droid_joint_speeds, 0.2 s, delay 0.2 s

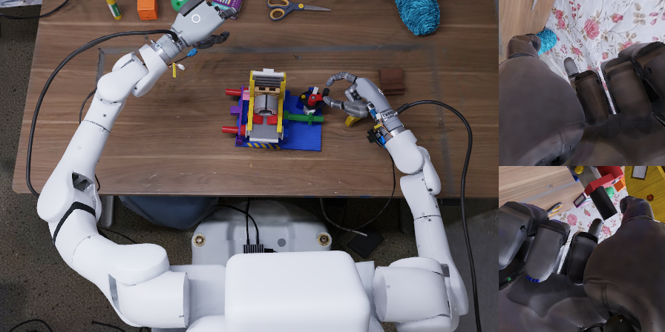R joints -67 -30 1 -98 -7 19 18, 536 -171 146, 22 84 -50, -97 26 0, 31, tips -58 -148 230, -56 -186 230, -25 -142 131, -7 -151 124, 12 -154 121. L joints 17 49 43 -84 49 -26 16, 673 89 262, 55 -38 -74, 62 -41 67, 37, tips -55 142 227, -56 189 228, -20 146 129, -1 148 123, 18 153 118. Camera -14 54 1279, 29 -1 -96, -2 -100 0

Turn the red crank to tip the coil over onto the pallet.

[0.03, 0.02, -0.03, 0.07, -0.03, 0.04, -0.02, 0.66, 0.000, 0.000, 0.000, 0.000, 0.000, 0.000, 0.000, 0.000, 0.000, 0.000, 0.000, 0.000, 0.000, 0.000, 0.000, 0.00, 0.00, 0.00, 0.00, 0.00, 0.00, 0.00, 0.60, 0.000, 0.000, 0.000, 0.000, 0.000, 0.000, 0.000, 0.000, 0.000, 0.000, 0.000, 0.000, 0.000, 0.000, 0.000]
